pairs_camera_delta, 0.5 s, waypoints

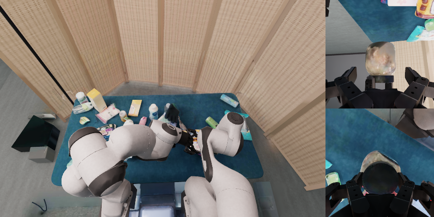R 296 214 997, -2 53 85, -85 44 -30, 60. L 218 213 1019, 87 38 32, 17 -84 52, 85. Camera 1210, 2 -54 -84

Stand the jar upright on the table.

R: position x=+0 y=-2 z=-1 rotation rx=+0.1 ry=+0.1 rz=-0.1 grip=-19 | L: position x=+5 y=+1 z=+2 rotation rx=-0.4 ry=-0.5 rz=-1.0
